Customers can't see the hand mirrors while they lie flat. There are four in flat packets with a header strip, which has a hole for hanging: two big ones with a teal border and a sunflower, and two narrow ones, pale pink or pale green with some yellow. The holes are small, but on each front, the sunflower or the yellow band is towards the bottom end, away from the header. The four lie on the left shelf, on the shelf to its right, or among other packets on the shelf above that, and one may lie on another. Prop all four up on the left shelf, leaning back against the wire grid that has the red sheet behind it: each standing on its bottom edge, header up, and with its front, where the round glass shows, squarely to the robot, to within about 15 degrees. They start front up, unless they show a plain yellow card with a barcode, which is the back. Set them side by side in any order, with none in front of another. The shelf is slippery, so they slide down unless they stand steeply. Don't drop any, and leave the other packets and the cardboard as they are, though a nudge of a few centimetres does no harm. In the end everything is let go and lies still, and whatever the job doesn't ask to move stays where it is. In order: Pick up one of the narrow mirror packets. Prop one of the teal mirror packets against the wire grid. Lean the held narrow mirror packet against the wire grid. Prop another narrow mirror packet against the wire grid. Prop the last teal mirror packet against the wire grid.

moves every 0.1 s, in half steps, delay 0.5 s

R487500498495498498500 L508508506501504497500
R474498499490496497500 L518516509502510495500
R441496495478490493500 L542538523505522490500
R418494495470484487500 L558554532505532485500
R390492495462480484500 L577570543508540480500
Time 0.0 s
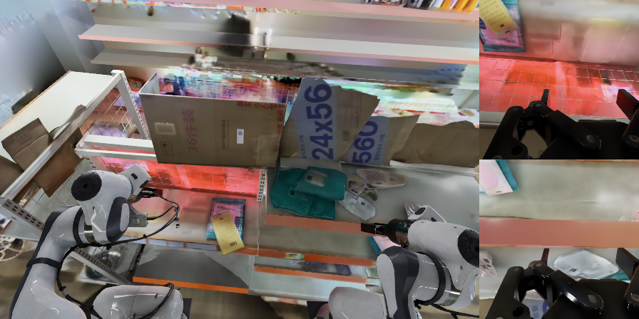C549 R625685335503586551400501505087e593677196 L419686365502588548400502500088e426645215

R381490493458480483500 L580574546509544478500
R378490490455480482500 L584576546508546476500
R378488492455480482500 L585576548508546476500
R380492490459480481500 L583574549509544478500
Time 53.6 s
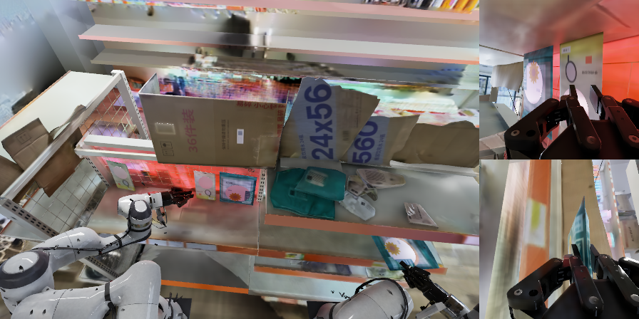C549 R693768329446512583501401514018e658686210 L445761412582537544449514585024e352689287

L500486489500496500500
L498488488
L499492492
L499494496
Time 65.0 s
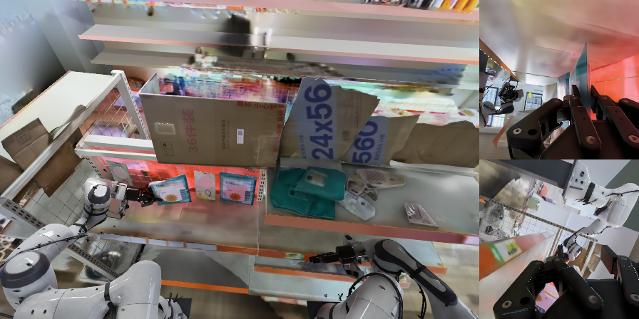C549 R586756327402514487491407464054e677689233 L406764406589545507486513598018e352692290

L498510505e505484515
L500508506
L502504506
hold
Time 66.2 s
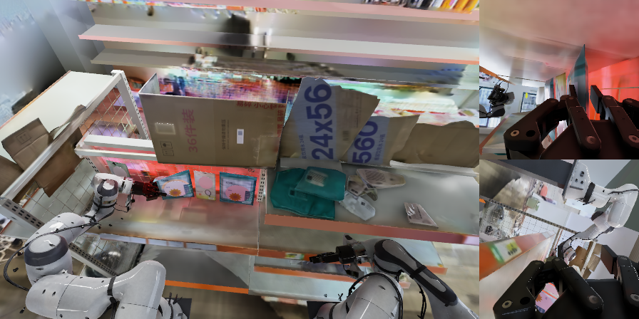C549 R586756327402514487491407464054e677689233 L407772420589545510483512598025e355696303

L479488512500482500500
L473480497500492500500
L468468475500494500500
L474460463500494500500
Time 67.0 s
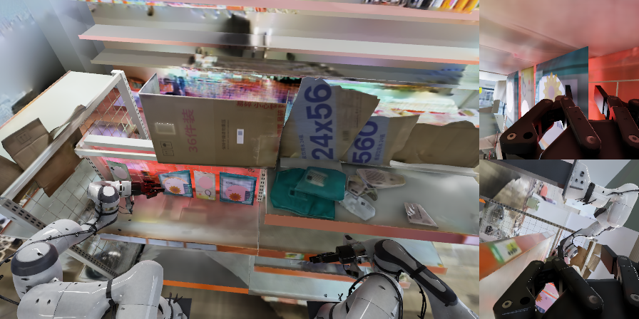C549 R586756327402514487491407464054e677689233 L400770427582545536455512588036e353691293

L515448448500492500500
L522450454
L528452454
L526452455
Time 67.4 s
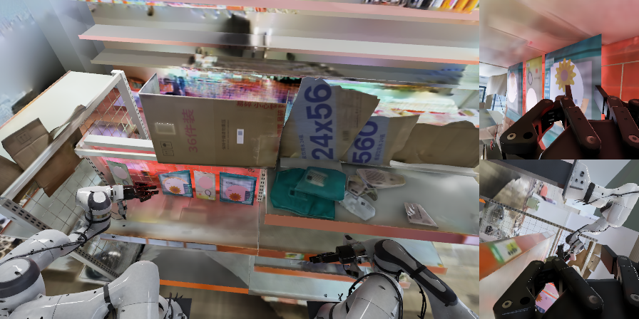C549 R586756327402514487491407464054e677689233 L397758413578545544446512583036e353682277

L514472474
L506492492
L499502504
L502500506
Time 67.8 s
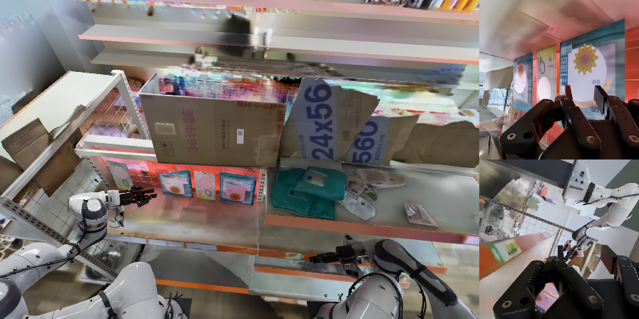C549 R586756327402514487491407464054e677689233 L401749405576545546443512582036e355676265

hold
hold
hold
hold
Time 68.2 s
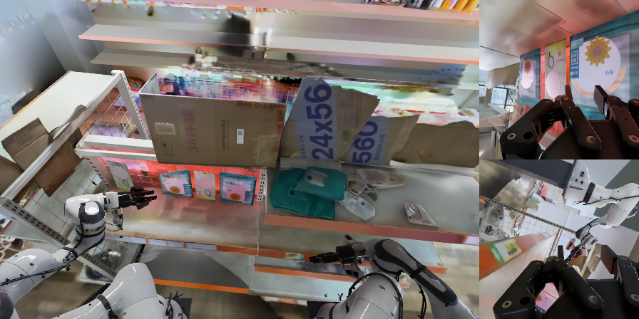C549 R586756327402514487491407464054e677689233 L403744400576545547443512581036e357672259

hold
hold
hold
hold
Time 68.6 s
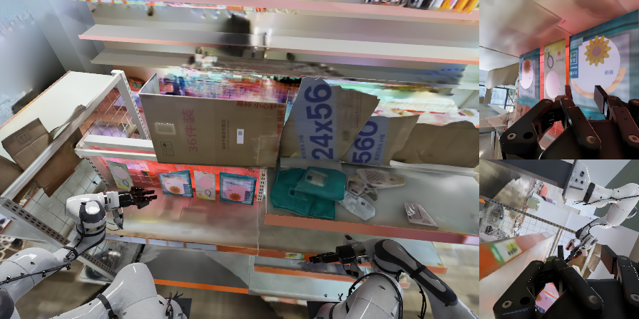C549 R586756327402514487491407464054e677689233 L403744400576545547443512581036e357672259

hold
hold
hold
hold
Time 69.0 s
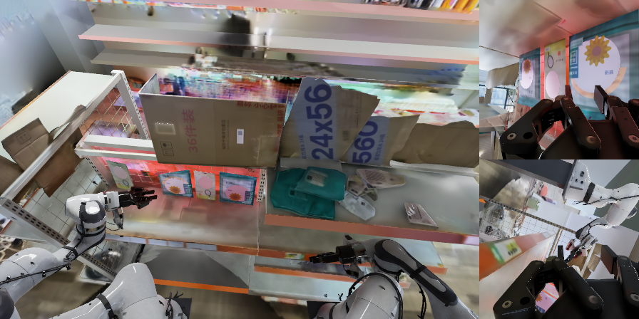C549 R586756327402514487491407464054e677689233 L403744400576545547443512581036e357672259

hold
hold
hold
hold
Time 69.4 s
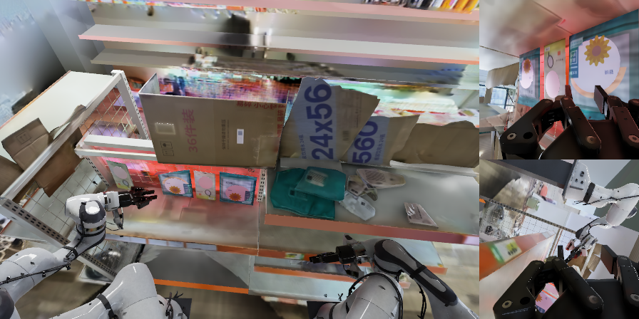C549 R586756327402514487491407464054e677689233 L403744400576545547443512581036e357672259

done
